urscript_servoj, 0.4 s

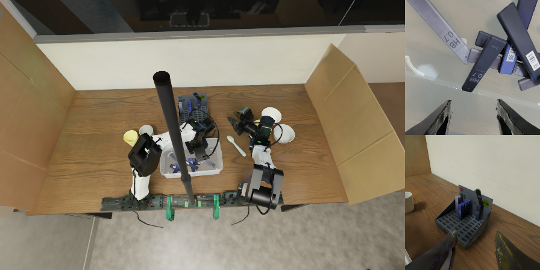R joints -16 72 33 28 -59 -15, 356 -207 237, 73 67 -11, 68 -73 7, 39. L joints -49 112 86 -61 -1 111, 253 -26 77, 5 0 -100, -35 94 -2, 47. Camera -166 -43 1007, 48 -2 -88, -4 -100 0
servoj([-0.2793, 1.2627, 0.5707, 0.4838, -1.0242, -0.2681]) # right
rq_move(149) # right
servoj([-0.8606, 1.9496, 1.5038, -1.0709, -0.0259, 1.9393]) # left
rq_move(126) # left

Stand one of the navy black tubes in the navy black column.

servoj([-0.3301, 1.2134, 0.5177, 0.4770, -1.1231, -0.3303]) # right
rq_move(148) # right
servoj([-0.8731, 1.9767, 1.4855, -1.0524, -0.0646, 1.9450]) # left
rq_move(127) # left
